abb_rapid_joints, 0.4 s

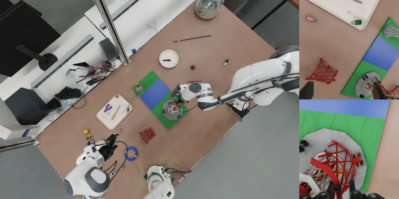R joints 21 14 30 -126 0 143 41, 329 -60 132, -7 14 -99, 20 -97 -15, 22. L joints -3 -22 10 -134 -28 111 -14, 441 474 343, 6 -49 -87, 52 -73 44, 84. Camera 409 205 1181, 10 -9 -99, -68 -74 0
T_ROB_R: MoveAbsJ [21.4,13.5,30.4,-126.1,0.0,143.3,40.6], vmax, fine, tool0;
T_ROB_R: g_MoveTo 22.1;
T_ROB_L: MoveAbsJ [-3.5,-22.5,9.7,-134.4,-27.9,111.0,-14.2], vmax, fine, tool0;
T_ROB_L: g_MoveTo 84.0;

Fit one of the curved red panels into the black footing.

T_ROB_R: MoveAbsJ [21.3,12.8,30.7,-126.5,0.2,143.3,40.5], vmax, fine, tool0;
T_ROB_L: g_MoveTo 84.3;
